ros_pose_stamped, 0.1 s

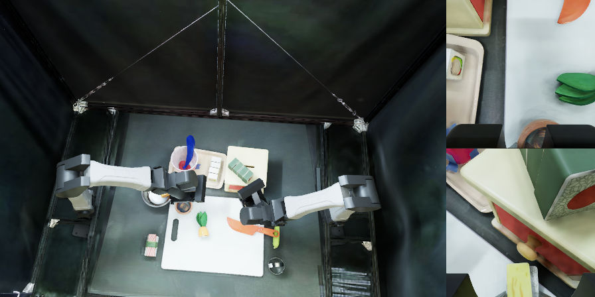R 33 -149 27, 56 38 -74, 56 -83 0, 33. L 50 102 36, -2 -43 -90, -100 4 0, 8. Camera -266 -26 1324, 38 -1 -93, 3 -100 2
right_pose: {position: {x: 0.0328, y: -0.1486, z: 0.0270}, orientation: {x: -0.892, y: -0.272, z: -0.346, w: 0.107}}
right_gripper: {position: 0.0332}
left_pose: {position: {x: 0.0502, y: 0.1023, z: 0.0360}, orientation: {x: 0.676, y: -0.703, z: 0.152, w: 0.158}}
left_gripper: {position: 0.0077}

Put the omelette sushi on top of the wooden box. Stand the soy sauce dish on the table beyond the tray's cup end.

right_pose: {position: {x: 0.0322, y: -0.1466, z: 0.0322}, orientation: {x: -0.891, y: -0.272, z: -0.347, w: 0.111}}
right_gripper: {position: 0.0181}
left_pose: {position: {x: 0.0499, y: 0.0999, z: 0.0397}, orientation: {x: 0.676, y: -0.703, z: 0.155, w: 0.160}}
left_gripper: {position: 0.0000}
